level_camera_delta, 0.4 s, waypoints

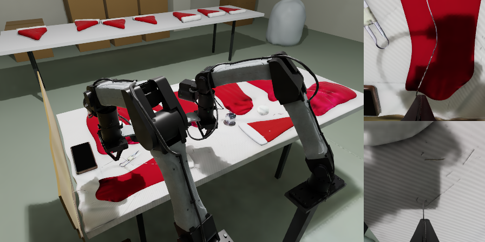R 88 579 730, 2 100 -1, -21 1 98, 0. L -215 549 581, -2 100 3, 50 3 -86, 0. Camera 659, 0 57 82, 100 0 0

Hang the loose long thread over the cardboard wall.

R500500500500500500499 L500492501502500502499
